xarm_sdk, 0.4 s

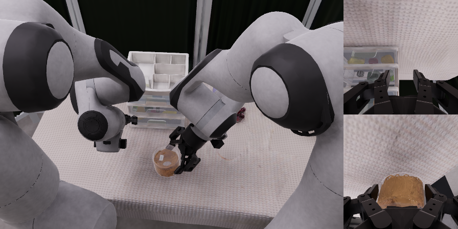R 301 43 67, -25 52 -82, -90 -44 0, 79. L 409 229 130, 67 3 -74, -5 100 0, 41. Camera -208 3 911, 64 6 -77, 10 -100 1
right.set_servo_cartesian([300.7, 42.6, 67.4, 179.9, 35.2, -64.1])
right.set_gripper_position(788)
left.set_servo_cartesian([409.3, 229.4, 130.0, 179.7, 42.0, -177.6])
left.set_gripper_position(414)

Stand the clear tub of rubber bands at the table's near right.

right.set_servo_cartesian([294.4, -30.1, 68.1, 179.9, 35.3, -44.9])
right.set_gripper_position(390)
left.set_servo_cartesian([415.0, 184.6, 124.1, 179.7, 42.0, -177.6])
